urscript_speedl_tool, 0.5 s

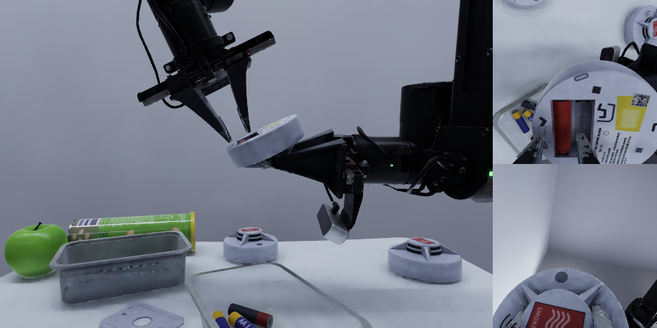R 39 8 390, -99 -3 12, -12 20 -97, 44. L -14 -30 383, 41 90 14, 91 -41 -3, 20. Camera 183, 0 4 100, 100 2 0

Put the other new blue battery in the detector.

speedl(in_tool([0.000, 0.000, 0.000, 0.00, 0.00, 0.00]), a=5) # right
rq_move(255) # right
speedl(in_tool([0.049, -0.138, -0.068, 0.13, -0.06, 0.37]), a=5) # left
rq_move(197) # left
